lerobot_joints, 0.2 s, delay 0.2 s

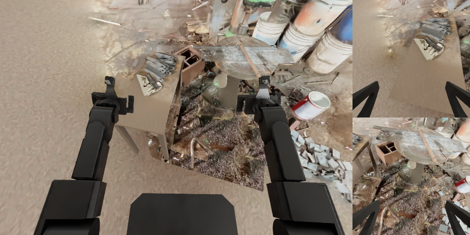R joints -7 8 -1 -87 1 0 35, 614 -274 246, 85 -10 -52, -3 -99 15, 99. L joints 6 -9 -1 87 0 0 -34, 612 271 244, 85 9 -52, 1 -99 -16, 99. Torso joints 60. Base. Camera 220 23 749, 51 2 -86, 1 -100 -1
{"right_j1.pos": -6.6, "right_j2.pos": 7.9, "right_j3.pos": -0.9, "right_j4.pos": -86.7, "right_j5.pos": 1.0, "right_j6.pos": 0.2, "right_j7.pos": 34.9, "right_grip.pos": 99, "left_j1.pos": 6.1, "left_j2.pos": -9.0, "left_j3.pos": -0.5, "left_j4.pos": 86.7, "left_j5.pos": -0.1, "left_j6.pos": 0.0, "left_j7.pos": -34.4, "left_grip.pos": 99, "t1.pos": 60.0, "forward.pos": 0.0, "left.pos": 0.0, "turn_left.pos": 0.0}

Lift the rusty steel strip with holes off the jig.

{"right_j1.pos": -6.6, "right_j2.pos": 7.9, "right_j3.pos": -0.9, "right_j4.pos": -86.7, "right_j5.pos": 1.0, "right_j6.pos": 0.2, "right_j7.pos": 34.9, "right_grip.pos": 99, "left_j1.pos": 6.1, "left_j2.pos": -9.0, "left_j3.pos": -0.5, "left_j4.pos": 86.7, "left_j5.pos": -0.1, "left_j6.pos": 0.0, "left_j7.pos": -34.4, "left_grip.pos": 99, "t1.pos": 60.0, "forward.pos": 14.3, "left.pos": -13.4, "turn_left.pos": 1.4}
